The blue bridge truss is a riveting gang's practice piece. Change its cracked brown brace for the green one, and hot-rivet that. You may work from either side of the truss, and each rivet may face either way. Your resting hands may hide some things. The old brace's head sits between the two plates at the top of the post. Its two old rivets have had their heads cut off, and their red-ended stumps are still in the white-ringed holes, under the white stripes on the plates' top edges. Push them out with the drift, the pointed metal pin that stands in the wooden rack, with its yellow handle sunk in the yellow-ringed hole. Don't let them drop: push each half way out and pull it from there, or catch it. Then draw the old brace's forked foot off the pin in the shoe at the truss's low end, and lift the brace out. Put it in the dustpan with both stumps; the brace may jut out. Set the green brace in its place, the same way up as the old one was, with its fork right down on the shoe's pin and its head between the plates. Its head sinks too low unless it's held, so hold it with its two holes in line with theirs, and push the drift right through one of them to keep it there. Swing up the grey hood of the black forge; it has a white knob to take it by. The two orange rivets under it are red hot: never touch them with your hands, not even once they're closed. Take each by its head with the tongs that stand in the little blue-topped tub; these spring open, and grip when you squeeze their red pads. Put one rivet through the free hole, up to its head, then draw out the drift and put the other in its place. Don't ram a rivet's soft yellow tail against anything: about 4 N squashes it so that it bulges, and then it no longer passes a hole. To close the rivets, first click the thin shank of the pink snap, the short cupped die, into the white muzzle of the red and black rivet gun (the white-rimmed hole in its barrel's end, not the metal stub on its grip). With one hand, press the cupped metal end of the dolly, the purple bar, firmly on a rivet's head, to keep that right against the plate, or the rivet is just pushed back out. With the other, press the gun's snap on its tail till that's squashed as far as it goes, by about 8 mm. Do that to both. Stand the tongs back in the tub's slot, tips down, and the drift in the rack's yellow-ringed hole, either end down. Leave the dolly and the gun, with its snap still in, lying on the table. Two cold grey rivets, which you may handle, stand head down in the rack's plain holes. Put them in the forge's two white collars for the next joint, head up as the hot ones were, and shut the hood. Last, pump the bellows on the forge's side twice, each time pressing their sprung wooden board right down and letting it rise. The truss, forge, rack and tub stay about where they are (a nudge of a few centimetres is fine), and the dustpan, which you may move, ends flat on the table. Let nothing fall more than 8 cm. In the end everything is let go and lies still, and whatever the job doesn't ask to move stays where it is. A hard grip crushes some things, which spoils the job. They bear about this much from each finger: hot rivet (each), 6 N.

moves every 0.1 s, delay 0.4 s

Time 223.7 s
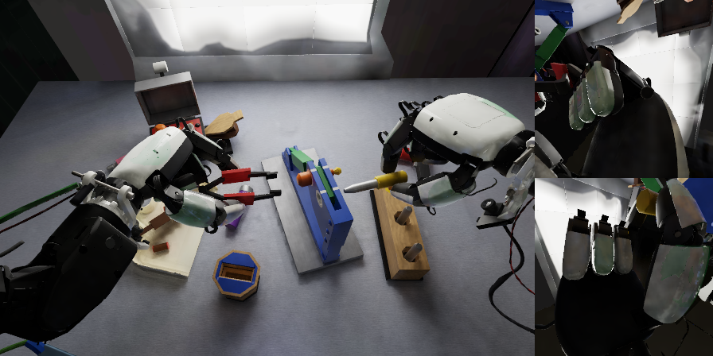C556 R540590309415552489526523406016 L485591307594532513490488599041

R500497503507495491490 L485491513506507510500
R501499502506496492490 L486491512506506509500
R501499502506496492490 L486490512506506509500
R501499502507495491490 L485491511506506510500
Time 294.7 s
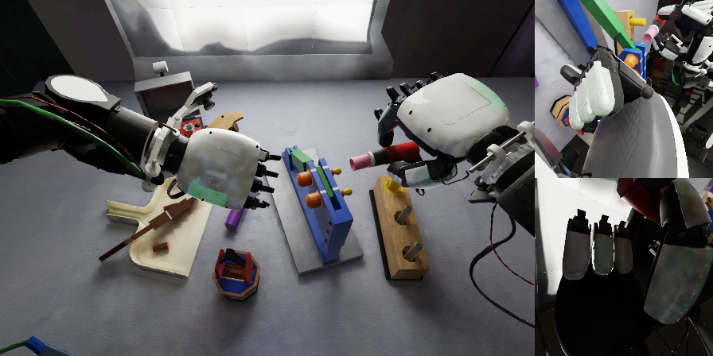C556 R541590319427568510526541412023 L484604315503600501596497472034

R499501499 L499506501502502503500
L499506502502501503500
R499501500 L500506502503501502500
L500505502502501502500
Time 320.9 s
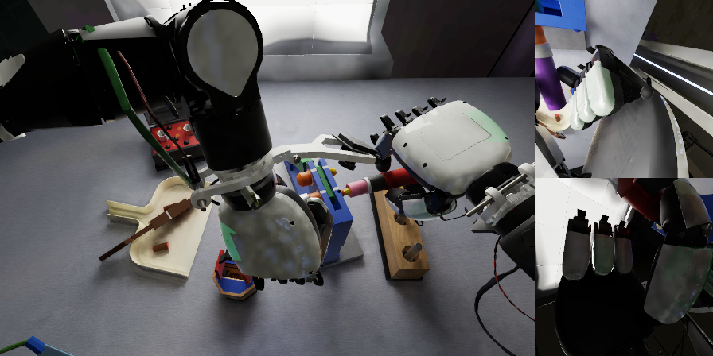C556 R538590309430570511527541413023 L502590298486583554522556420020

R489499494500497502490 L507498501
R489499494500497502490 L507498501
R490500495499498502490 L507498501
R493500496 L507498501
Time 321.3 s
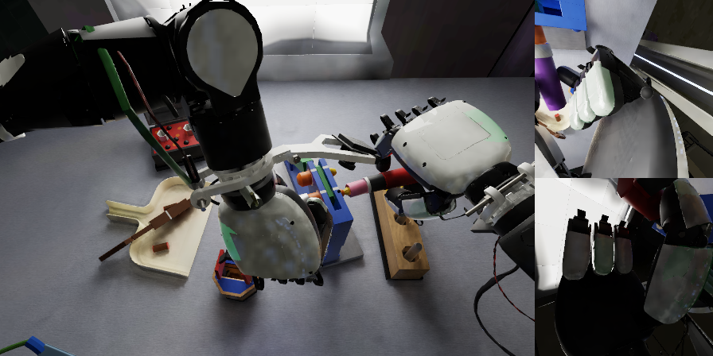C556 R538590309430570511527541413023 L502590298486583554521556420020

R495500497 L507498500
R497500498 L507498500
R497500498 L508498500
R497500498 L507498501
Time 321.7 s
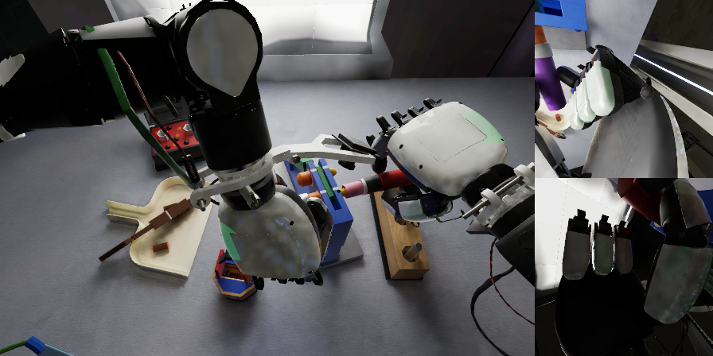C556 R536590308429569510527541413023 L502590298486583554521556420020

R497500498 L507498500
R497500498 L507498500
R497500498 L507498500
R497500498 L508498500
R497500498 L507498500
R497500498 L507498500
R503500500 L506499500
R509500501 L504499499
R510500502 L504499499
R515500504 L502499498
R520500505 L501500498
R525499507500502497490 L500500498
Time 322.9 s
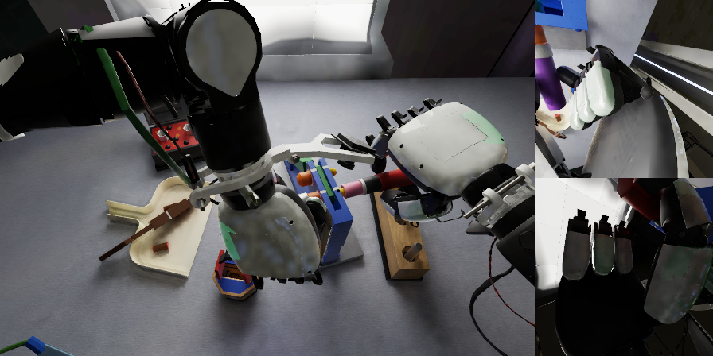C556 R536590308427568510527541413023 L502590298486583554522556420020

R528498505499503497490 L498500497
R530497504499504497490 L497500497
R533495503499505497490 L496501497
R531495504499505497490 L495501497
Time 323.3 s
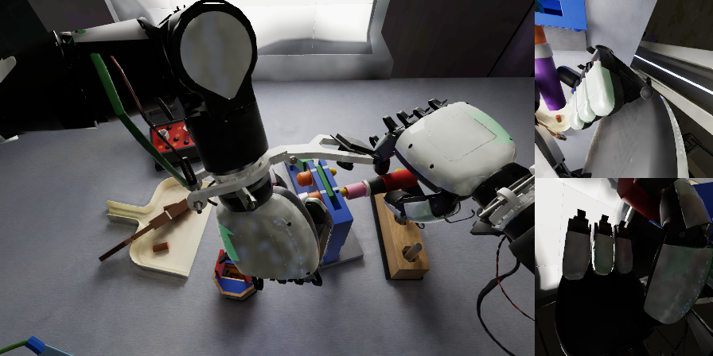C556 R537590307426567507528541413023 L502590298487583555522556420020

R531497504498505496490 L491501497
R532498503497505496490 L488500496
R533498502497505495490 L484501495
R533498503498504495490 L482501495
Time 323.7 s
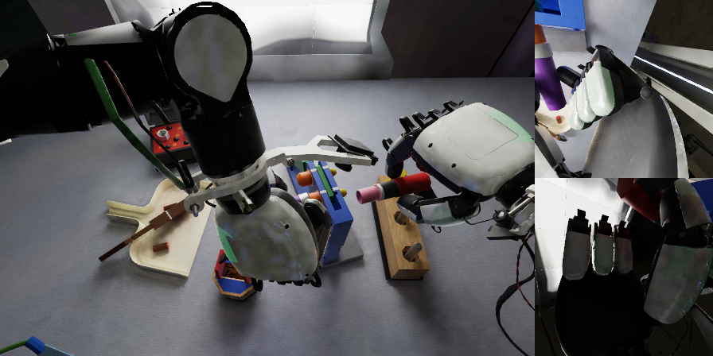C556 R541589304424565503528537411023 L502590298489582556523557421020

R530498504498504496490 L482502495498498502490
R531500505498504495490 L481498498499497502490
R532501506498504494490 L481494501499495501490
R533502507498504493490 L481492502499494501490
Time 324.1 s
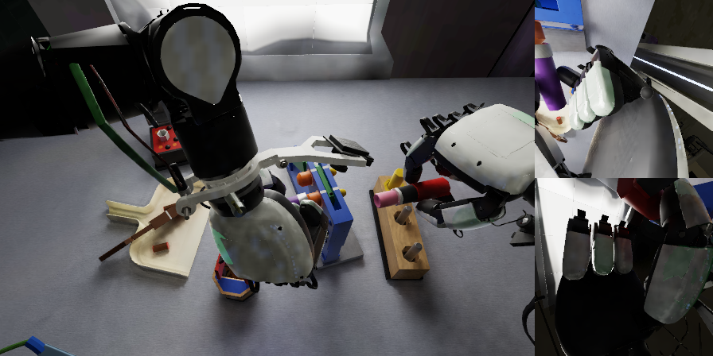C556 R547589302424565500526531409023 L501589297492582556523557421020

R534502508498505493490 L482491503499494501490
R534502507497505494490 L482491503499495501490
R530501507498504495490 L483494501498496501490
R529501509499503494490 L482494500498495501490
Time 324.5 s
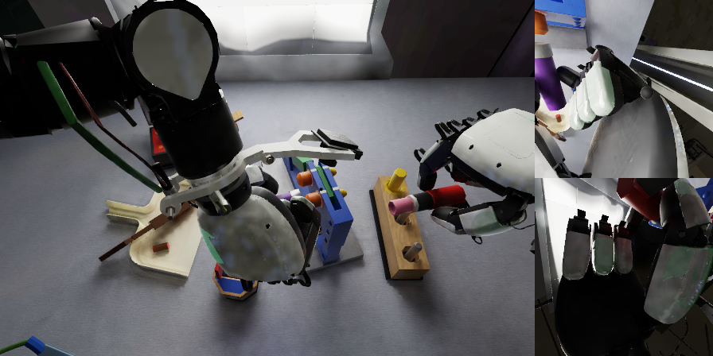C556 R551590300424565496526525407023 L499587298492582557527557422020

R529502509499503493490 L481493500498494500490
R530503509499504493490 L480491501498493499490
R530504509499504494490 L479491502498493499490
R529504509498503494490 L479491502498493499490
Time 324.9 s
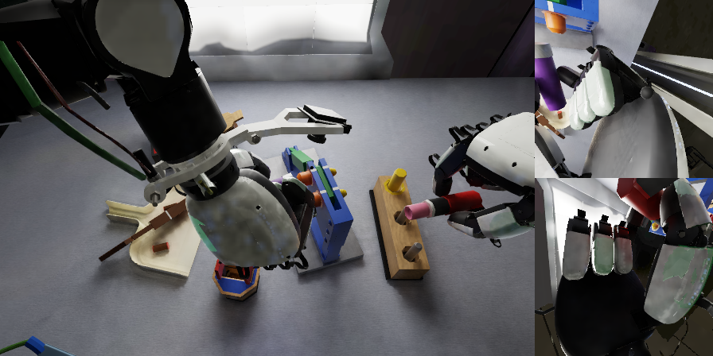C556 R556591299426566492526518405023 L497582300491581558533557425020

R529503509498503494490 L480493501498493499490
R529504509498503494490 L479495499497493499490
R529505510498503493490 L478496498496493498490
R529507510498503493490 L477496497496492498490
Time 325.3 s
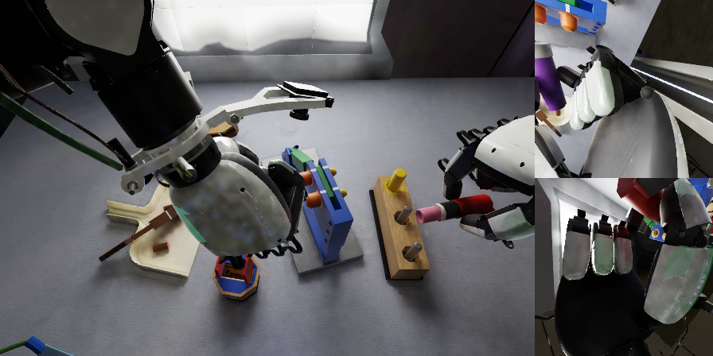C556 R561594299428568489526512404023 L494578302491582557541555427020

R528507509497503494490 L476497497496491497490
R525505509498503495490 L479498497496493498490
R525505510498503494490 L477502495494493498490
R525507510497503494490 L476504493493493497490
